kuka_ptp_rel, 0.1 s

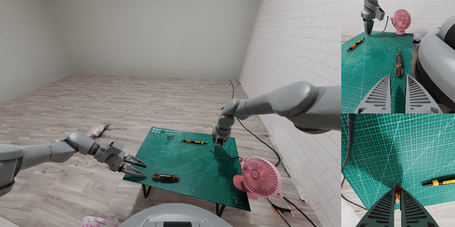R joints 41 -17 -150 -47 -7 20 27, 704 -286 30, 38 -14 -91, 38 93 1, 13. L joints -8 51 101 -47 -57 -36 -70, 473 167 66, -2 -83 -56, -100 3 0, 40. Base. Camera 39 23 691, 84 0 -54, 1 -100 1

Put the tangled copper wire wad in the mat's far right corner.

R: PTP_REL {A1 -0.55, A2 0.34, A3 -0.04, A4 1.00, A5 -0.11, A6 0.25, A7 -0.07}
R: GRIP(7.7)
L: GRIP(40.9)
